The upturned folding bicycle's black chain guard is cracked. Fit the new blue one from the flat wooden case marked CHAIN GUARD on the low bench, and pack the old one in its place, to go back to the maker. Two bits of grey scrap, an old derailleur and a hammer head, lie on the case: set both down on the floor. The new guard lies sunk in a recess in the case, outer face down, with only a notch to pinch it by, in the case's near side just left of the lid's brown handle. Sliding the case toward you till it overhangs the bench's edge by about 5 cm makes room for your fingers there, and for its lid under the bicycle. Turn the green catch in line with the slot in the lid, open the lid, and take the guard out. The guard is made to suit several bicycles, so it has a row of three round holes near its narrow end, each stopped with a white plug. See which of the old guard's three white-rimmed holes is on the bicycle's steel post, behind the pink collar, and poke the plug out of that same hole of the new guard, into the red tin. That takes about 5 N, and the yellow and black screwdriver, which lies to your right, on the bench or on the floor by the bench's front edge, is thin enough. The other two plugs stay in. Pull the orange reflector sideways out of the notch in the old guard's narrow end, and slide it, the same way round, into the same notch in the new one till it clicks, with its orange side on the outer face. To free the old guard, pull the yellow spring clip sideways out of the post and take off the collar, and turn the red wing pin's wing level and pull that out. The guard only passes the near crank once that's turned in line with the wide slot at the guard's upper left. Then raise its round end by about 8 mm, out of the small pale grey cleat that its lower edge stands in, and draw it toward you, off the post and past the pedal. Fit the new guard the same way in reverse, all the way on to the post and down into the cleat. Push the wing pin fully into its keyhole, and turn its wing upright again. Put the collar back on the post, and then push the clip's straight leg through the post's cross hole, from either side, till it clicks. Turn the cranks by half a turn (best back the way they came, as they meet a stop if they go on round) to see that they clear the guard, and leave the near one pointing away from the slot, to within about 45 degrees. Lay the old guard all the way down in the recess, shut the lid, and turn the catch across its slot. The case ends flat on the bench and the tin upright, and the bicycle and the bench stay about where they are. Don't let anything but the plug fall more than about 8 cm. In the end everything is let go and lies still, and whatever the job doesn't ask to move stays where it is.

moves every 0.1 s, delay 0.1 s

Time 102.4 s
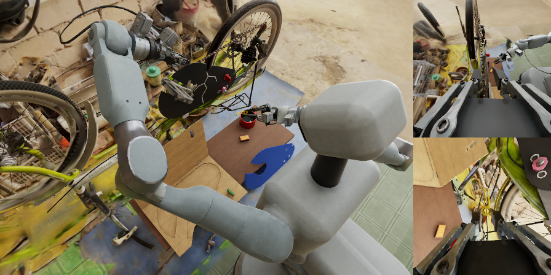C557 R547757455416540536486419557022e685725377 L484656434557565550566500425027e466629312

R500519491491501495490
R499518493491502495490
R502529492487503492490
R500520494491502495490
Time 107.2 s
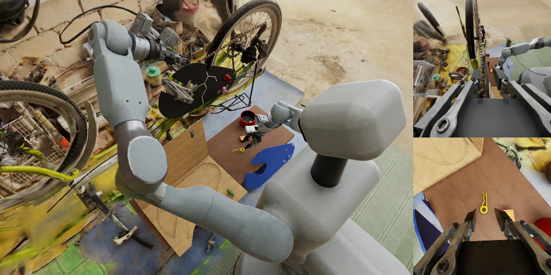C557 R551808442451587494480495598041e663738396 L484656434557565550566500425027e466629312

R506456503517495509500
R506456505518495509500e526490474
R507457505518495508505e523490473
R505457505517495509505
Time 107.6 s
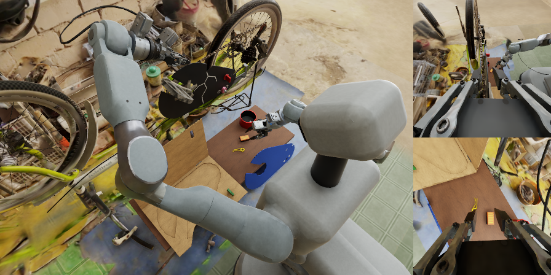C557 R553790445440579511475469592041e674733388 L484656434557565550566500425027e466629312

R504458505517495509500
R504459506517495508500
R500459505517495508500
R498460506517495509500
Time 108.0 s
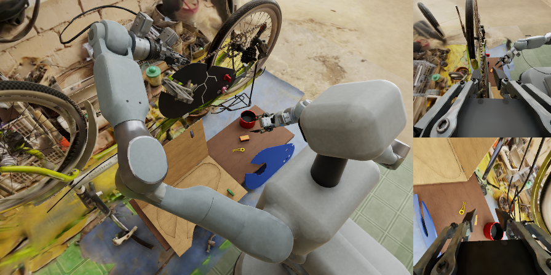C557 R554773447430567524474444578045e682728379 L484656434557565550566500425027e466629312

R495461506517495509500
R493462507517496508500
R489462506517496508500
R487463506517495509500
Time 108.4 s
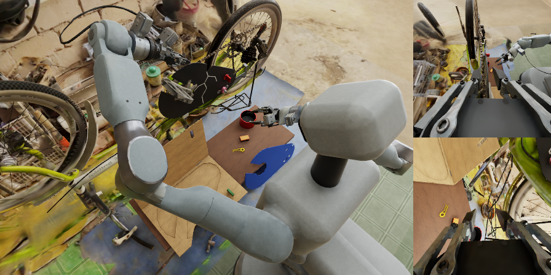C557 R551757450420550533477423560045e684727373 L484656434557565550566500425027e466629312

R484464506517495509500
R482465507517496509500
R477465506517495509500
R475467507516495509500
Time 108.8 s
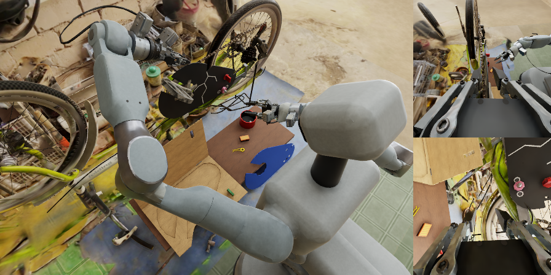C557 R544742453412530538484408536045e683729373 L484656434557565550566500425027e466629312

R475467508516495509500
R475467508517495509500
R475466508517495509500
R474466507517495508500e483509524
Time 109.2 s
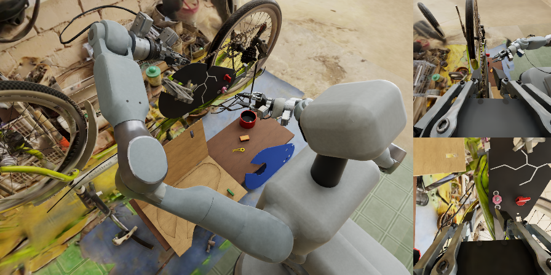C557 R533728456407510536494401512045e678733378 L484656434557565550566500425027e466629312

R484480505510497505500e490504516
R495494502502499502500
hold
hold
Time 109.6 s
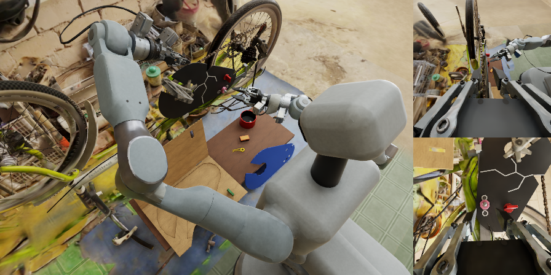C557 R528722458406500533500400500045e674735384 L484656434557565550566500425027e466629312

hold
R493501502
R487501504
R486501505
R489500504
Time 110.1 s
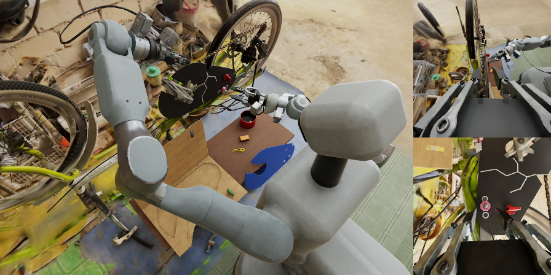C557 R525722458406500533500400500045e672736386 L484656434557565550566500425027e466629312

R491500504
R493500503
R494500503
R494500503
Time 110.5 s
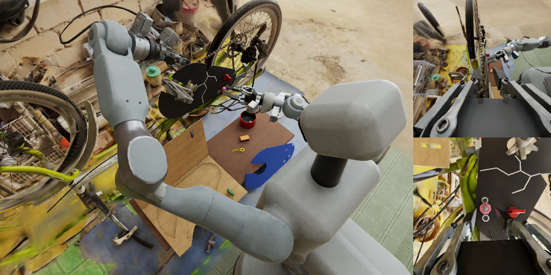C557 R522722459406500533500400500045e669738388 L484656434557565550566500425027e466629312

R494500503
R494501503
R495501502
R497501501500500500460
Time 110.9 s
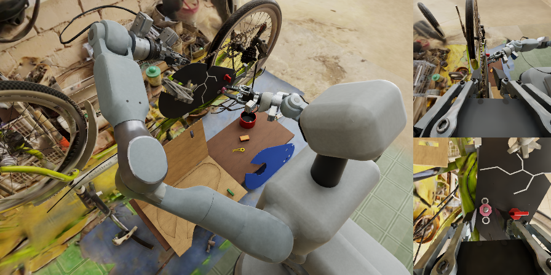C557 R520722460406500533500400500045e667739389 L484656434557565550566500425027e466629312

R499500501500500500460
R500500501500500500465
R500500500500500500474
R500500500500500500474
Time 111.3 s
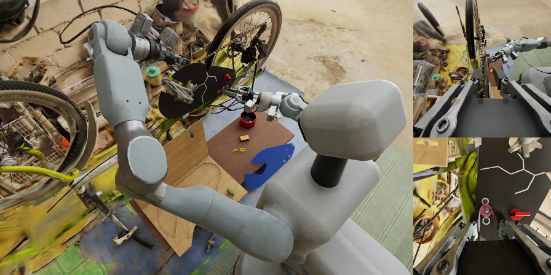C557 R519722461406500533500400500026e667739389 L484656434557565550566500425027e466629312

R500500500500500500474
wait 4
R505500494
R510500489
R515500484
R517500482
R522509484496501497490
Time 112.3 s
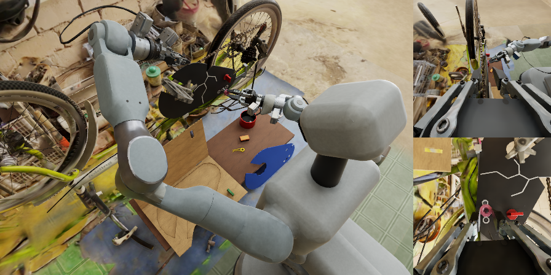C557 R523722456406500533500400501026e671737385 L484656434557565550566500425027e466629312

R527517487492502495490
R522515491493502496490
R518520498491503495490
R518528503487504493490
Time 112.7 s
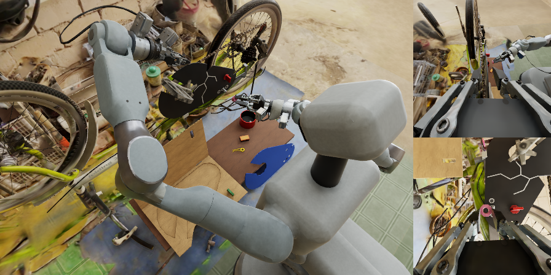C557 R532728452407508535495401511026e678733378 L484656434557565550566500425027e466629312

R514522503490503494490
R513522503490503494490
R516527503487504493490
R514522503490503495490
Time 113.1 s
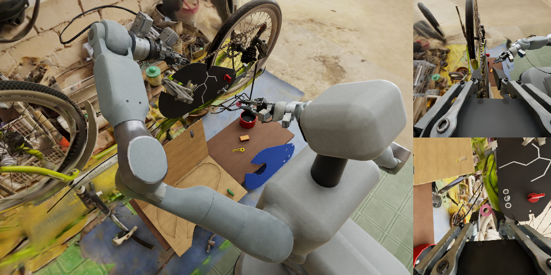C557 R538738453410523536487405528026e681730376 L484656434557565550566500425027e466629312

R512523503490503495490
R514531504486504492490
R511523504490503494490
R508522504490503494490
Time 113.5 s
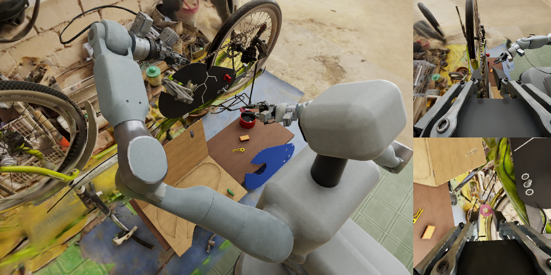C557 R543749454414537535481413545026e682729376 L484656434557565550566500425027e466629312

R508531503486504493490
R505522503490503495490
R502524503490503494490
R501531502486504493490
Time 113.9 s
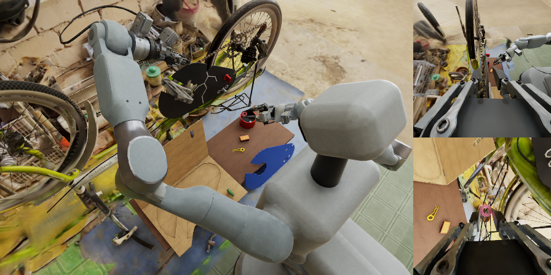C557 R546759455419549532477423559026e681729380 L484656434557565550566500425027e466629312

R501522502490503495490
R499523503490503495490
R497531502486504493490
R498524502490503494490
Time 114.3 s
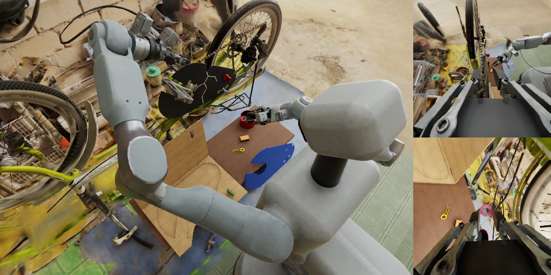C557 R546770455426561526474437573026e678730385 L484656434557565550566500425027e466629312

R495523502491502495490
R494531501487503493490
R495525503489503494490
R492523503490503495490
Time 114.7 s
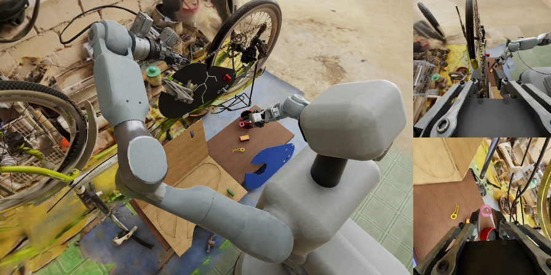C557 R545781455432571518472452583026e671733393 L484656434557565550566500425027e466629312

R490530501487504494490
R492526500489503495490
R492525502489503494490
R490531502486504493490
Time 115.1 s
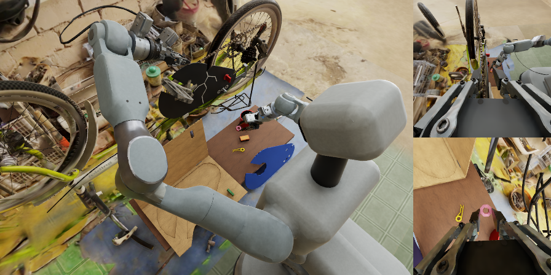C557 R542792455439579509473469591026e663737399 L484656434557565550566500425027e466629312

R491525502489503495490
R492526502490504495490
R491530502488504493490
R492527500489503494490
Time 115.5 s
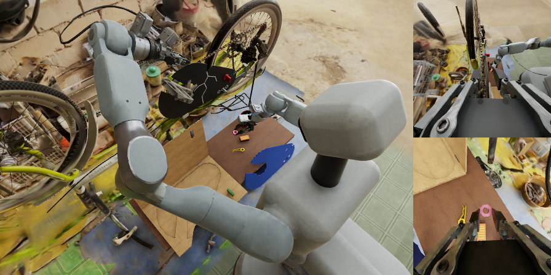C557 R538803455446584498475487596026e653740404 L484656434557565550566500425027e466629312

R496522503494502497490
R499521502497501498490e486508497
R499520500497501498490e487508495
R498514501
